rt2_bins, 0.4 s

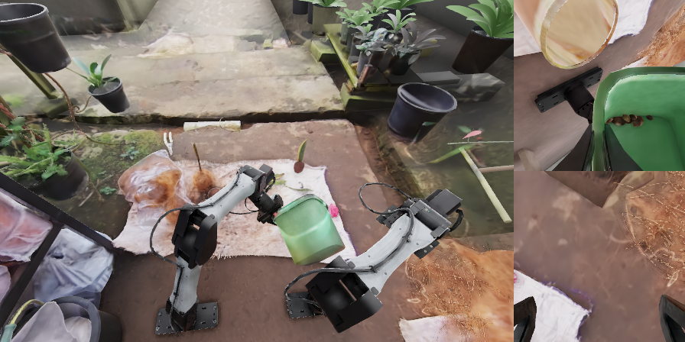R 138 -487 215, 21 -40 -89, -89 -46 0, 94. L 226 -138 159, -53 -60 -60, 21 -78 59, 8. Camera -68 -32 842, 63 -4 -78, -9 -100 -3

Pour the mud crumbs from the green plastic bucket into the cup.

0 128 128 128 128 128 128 10 125 128 121 119 158 140 255
